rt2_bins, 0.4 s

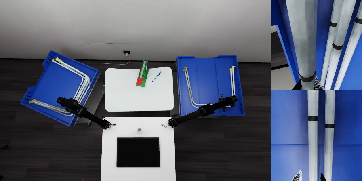R 178 -829 29, 0 -15 -99, -100 1 0, 23. L 250 632 60, 26 -15 -95, 44 90 -2, 13. Camera 6 3 1712, 20 1 -98, -3 -100 -2

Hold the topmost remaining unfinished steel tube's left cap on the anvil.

0 128 124 105 127 128 128 184 128 128 107 128 128 128 255
